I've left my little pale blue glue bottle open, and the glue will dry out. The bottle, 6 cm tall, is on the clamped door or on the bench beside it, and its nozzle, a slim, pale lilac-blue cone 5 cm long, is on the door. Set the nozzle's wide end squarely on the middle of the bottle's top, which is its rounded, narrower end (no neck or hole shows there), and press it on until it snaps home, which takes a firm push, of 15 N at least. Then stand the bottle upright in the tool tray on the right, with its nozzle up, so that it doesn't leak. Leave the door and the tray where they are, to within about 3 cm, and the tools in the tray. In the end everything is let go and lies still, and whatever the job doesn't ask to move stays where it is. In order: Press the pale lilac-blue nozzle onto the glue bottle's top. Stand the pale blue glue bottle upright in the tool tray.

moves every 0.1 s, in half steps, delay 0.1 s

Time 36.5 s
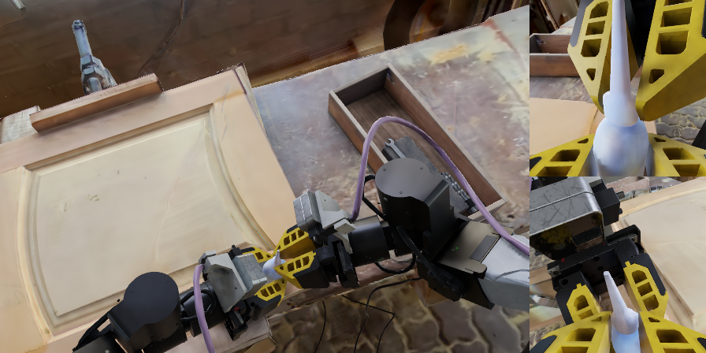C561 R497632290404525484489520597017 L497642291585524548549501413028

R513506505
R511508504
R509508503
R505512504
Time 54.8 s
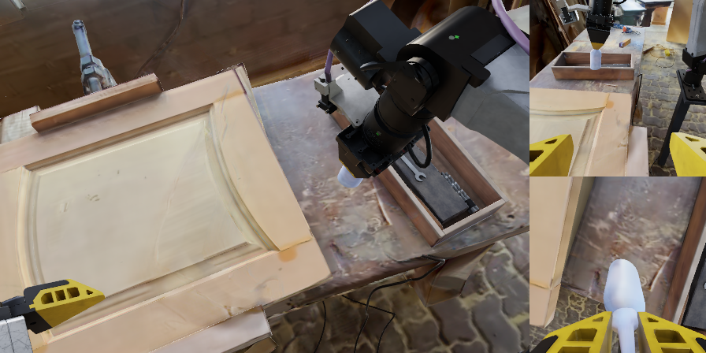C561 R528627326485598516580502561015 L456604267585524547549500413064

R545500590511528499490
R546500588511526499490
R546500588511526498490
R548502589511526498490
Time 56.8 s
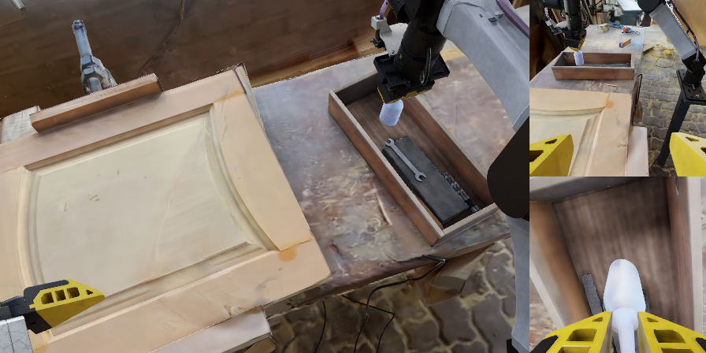C561 R551648369498599512596499527015 L456604267585524547549500413064

R509512505498506495490
R510512508498506495490
R508516507498504495490
R509512505498504495490
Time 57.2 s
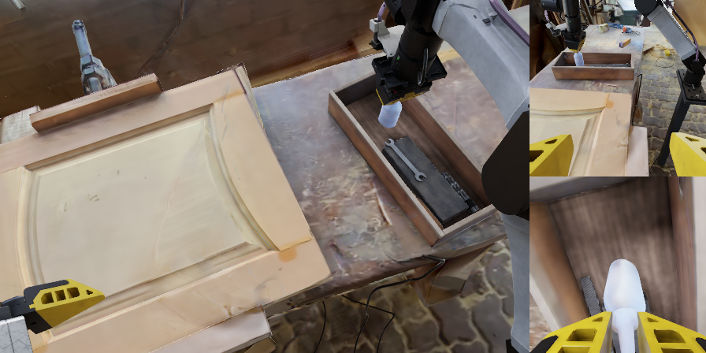C561 R551650369499599510596499527015 L456604267585524547549500413064

R509506503499504496490
R509500505501504496490
R509498505501504496490
R509498505501504496490
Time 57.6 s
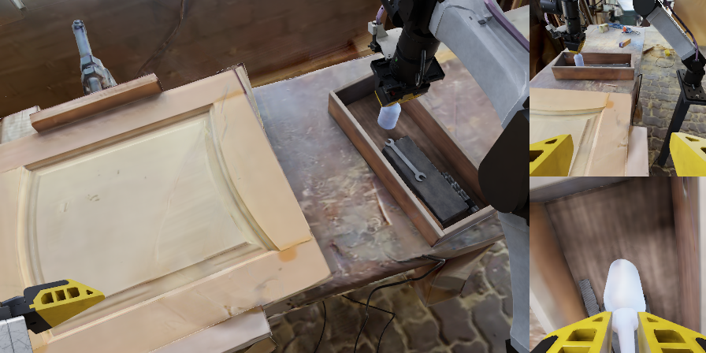C561 R551652370499600509596499527015 L456604267585524547549500413064

R509500505501504496490
R509502503
R508502501
R506502502
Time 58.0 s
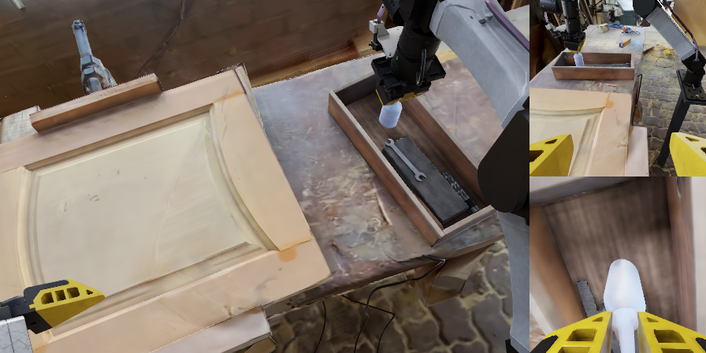C561 R552651370500600510597497526015 L456604267585524547549500413064

hold
hold
hold
hold
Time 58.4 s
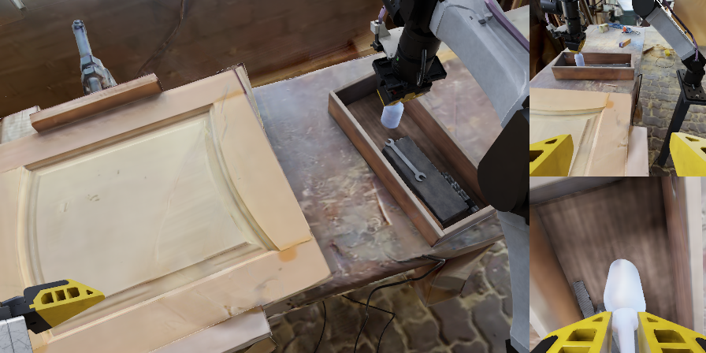C561 R552652370501600509597497525015 L456604267585524547549500413064

hold
R501502503502500507490
R503508503502498511490
R504510501502498513490
R501504504503496516490
R495490509509494518490
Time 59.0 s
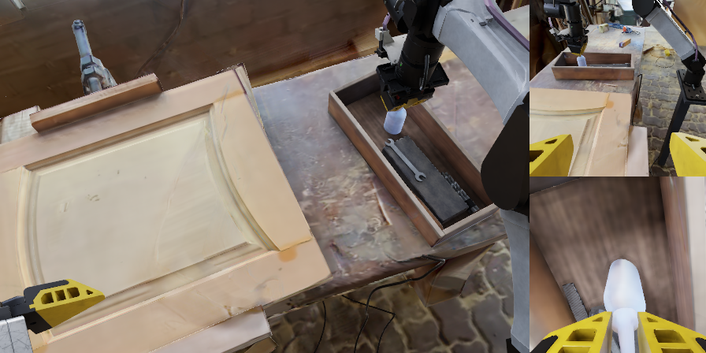C561 R554656370500600506597499523015 L456604267585524547549500413064

R490488509509492516490
R490494505508492513490
R500500500500500500490
hold
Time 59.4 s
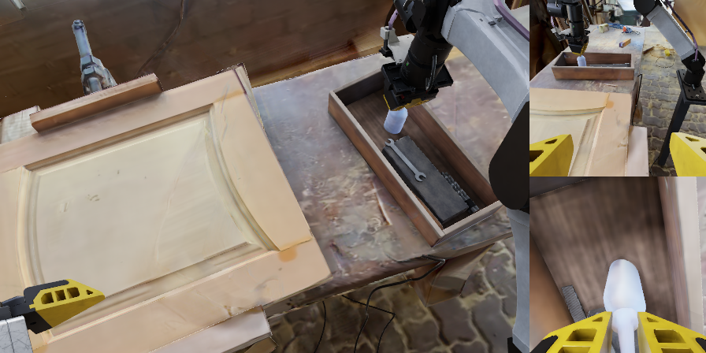C561 R555656370496600507597503523015 L456604267585524547549500413064

hold
hold
R499504497
R498502499
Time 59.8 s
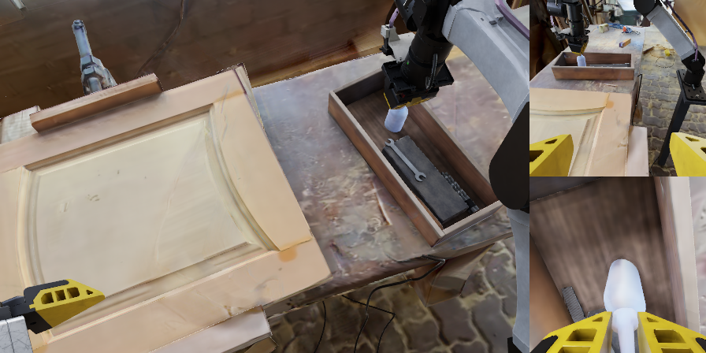C561 R556656371496600508597502523015 L456604267585524547549500413064

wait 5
R500504500
R500506500
R500510500
R499514497
R499518497
R500500500
hold
hold
hold
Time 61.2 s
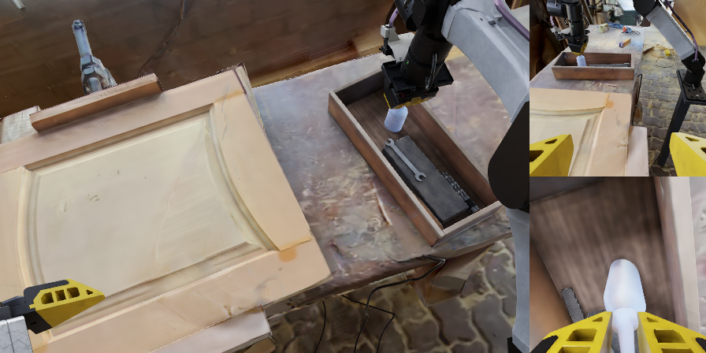C561 R555656371496600508597502523015 L456604267585524547549500413064

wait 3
R498500499500500500533
R498502499500500500533
R500502500500500500526
hold
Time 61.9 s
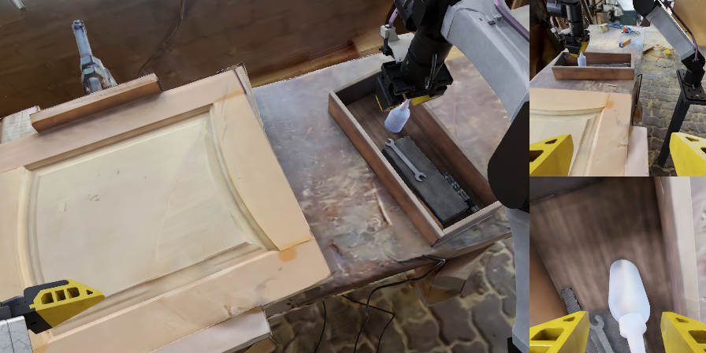C561 R555656371496600508597502523046 L456604267585524547549500413064

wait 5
R499484497504500501500
R499468496508500503500
R500446494514500503500
R501420496520500505500
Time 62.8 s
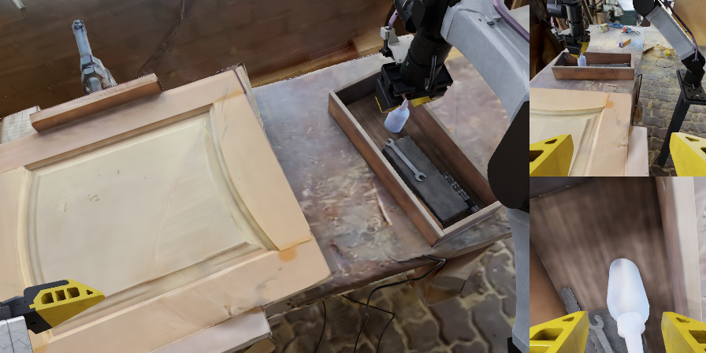C561 R556657371496600506597502523046 L456604267585524547549500413064

R503388492528500505500
R505372487532500507500
R505370472532500507500
R508374465530500506500
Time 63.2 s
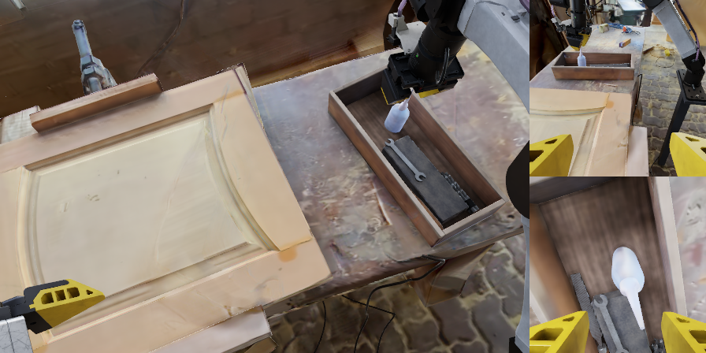C561 R556646368494599515597502523046 L456604267585524547549500413064

R508386465528500505500
R509398467525500507500
R505428479520500505500
R503456491514500503500
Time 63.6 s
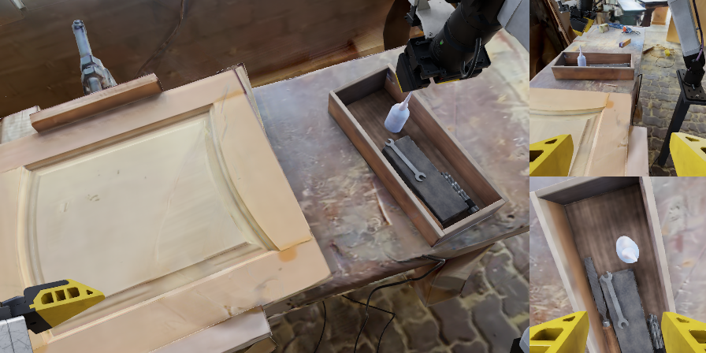C561 R557631363492596525597502523046 L456604267585524547549500413064

R499474497509500503500
R500482500508500503500
R499480502508500503500
R499478502508500503500
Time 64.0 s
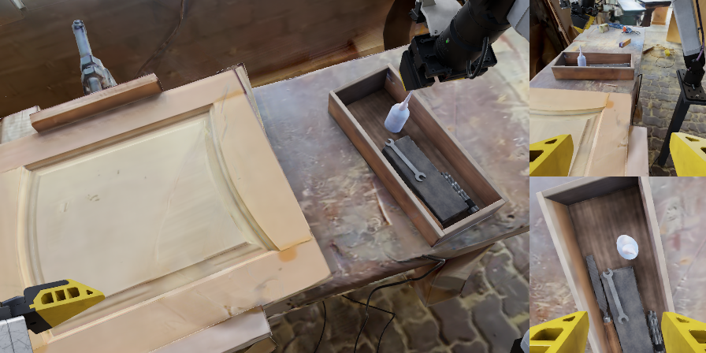C561 R558629362492596527597502523046 L456604267585524547549500413064

R499478502508500503500
R500480500508500501500
R500484500
R500492500
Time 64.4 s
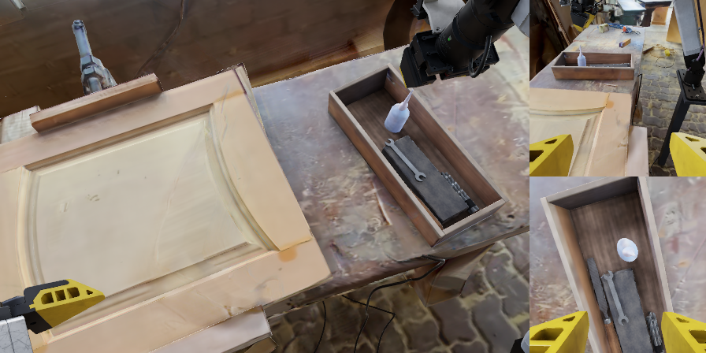C561 R558627362491595530597502523047 L456604267585524547549500413064

hold
R499506502
R500506500
R500506500
R502506501
R502506501
R502506501
R500506500
R499506502
R499506502
R501504503
R501504503
R499504502
R499504502
R499504502
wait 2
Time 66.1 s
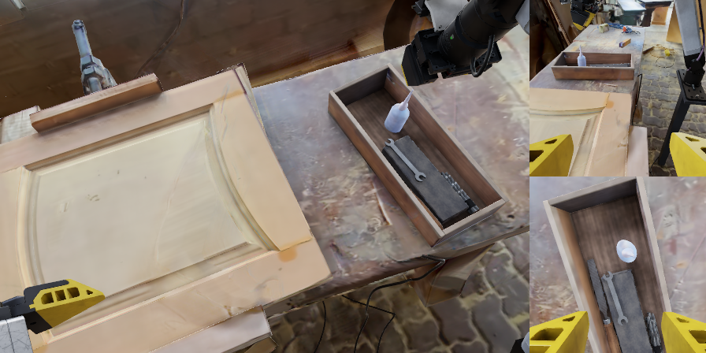C561 R558626362491595531597502523047 L456604267585524547549500413064

hold
hold
hold
hold
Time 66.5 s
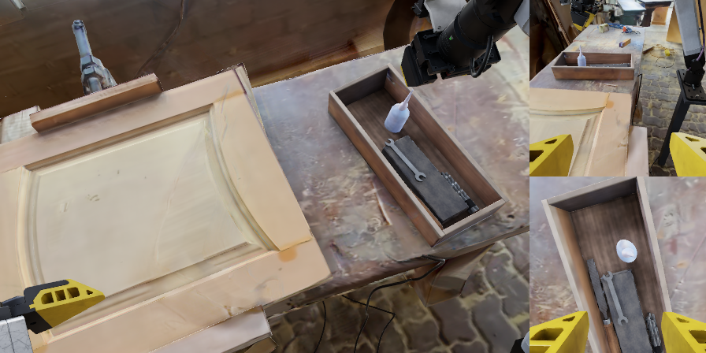C561 R558626362491595530597502523047 L456604267585524547549500413064

hold
hold
hold
hold
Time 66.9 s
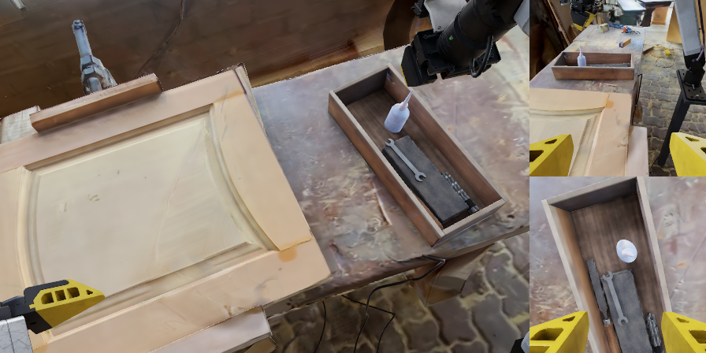C561 R558626362491595530597502523047 L456604267585524547549500413064

done
